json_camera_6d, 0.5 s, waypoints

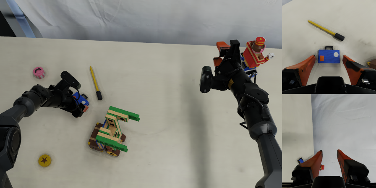R 235 -122 841, -16 -66 73, 1 -74 -67, 47. L -246 26 1064, 33 7 94, 74 60 -30, 87. Camera 989, 0 -46 -89
{"right": {"position": [0.235, -0.122, 0.841], "rotation": [-0.987, 0.102, -0.126, 0.008, -0.744, -0.668], "gripper": 0.047}, "left": {"position": [-0.246, 0.026, 1.064], "rotation": [0.584, -0.798, -0.146, 0.741, 0.598, -0.304], "gripper": 0.087}}

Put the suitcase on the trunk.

{"right": {"position": [0.235, -0.122, 0.841], "rotation": [-0.986, 0.104, -0.128, 0.009, -0.742, -0.670], "gripper": 0.046}, "left": {"position": [-0.242, 0.027, 1.078], "rotation": [0.580, -0.801, -0.150, 0.746, 0.596, -0.298], "gripper": 0.086}}
